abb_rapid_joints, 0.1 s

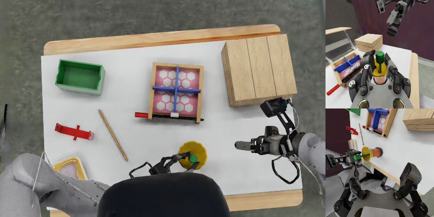R joints -120 -32 105 -119 -1 -4 56, 279 -253 190, 26 63 -73, 22 -77 -60, 120. L joints 32 -78 49 -86 7 41 67, 239 -94 167, 53 -85 5, -84 -53 -4, 24. Camera 186 -9 1345, 17 -1 -99, -8 -100 0
T_ROB_R: MoveAbsJ [-119.7,-32.4,104.9,-118.5,-0.6,-4.3,56.0], vmax, fine, tool0;
T_ROB_R: g_MoveTo 119.5;
T_ROB_L: MoveAbsJ [31.8,-77.7,48.8,-86.1,7.2,40.6,66.8], vmax, fine, tool0;
T_ROB_L: g_MoveTo 24.2;

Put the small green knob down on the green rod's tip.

T_ROB_R: g_MoveTo 120.6;
T_ROB_L: g_MoveTo 41.8;
